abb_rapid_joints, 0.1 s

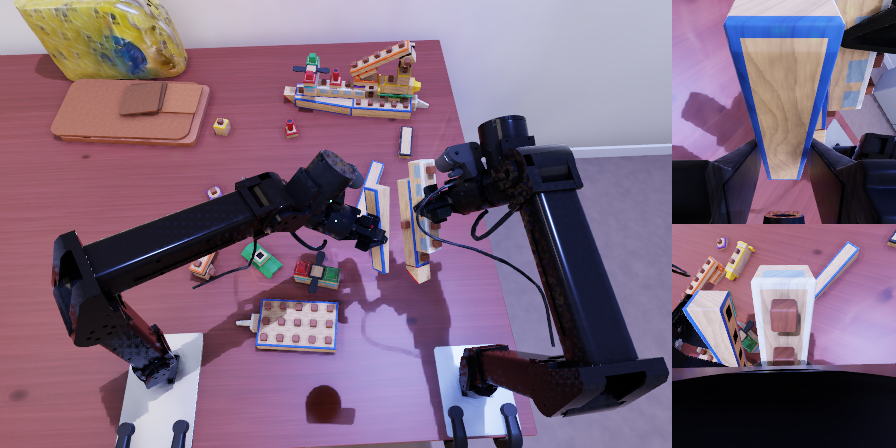R joints 9 76 82 -75 -28 -11, 253 -182 240, 24 52 -82, 48 -80 -36, 31. L joints -55 96 82 -34 22 -31, 210 -99 203, 7 -71 -70, -55 -62 57, 31. Camera -110 -43 851, 47 2 -88, 4 -100 0
T_ROB_R: MoveAbsJ [8.6,75.8,82.4,-75.4,-28.5,-11.4], vmax, fine, tool0;
T_ROB_R: g_MoveTo 31.4;
T_ROB_L: MoveAbsJ [-54.9,96.4,82.4,-34.5,22.3,-31.2], vmax, fine, tool0;
T_ROB_L: g_MoveTo 31.3;

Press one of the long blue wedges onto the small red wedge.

T_ROB_R: g_MoveTo 0.0;
T_ROB_L: MoveAbsJ [-55.7,95.8,82.0,-30.8,24.9,-38.1], vmax, fine, tool0;
T_ROB_L: g_MoveTo 0.0;
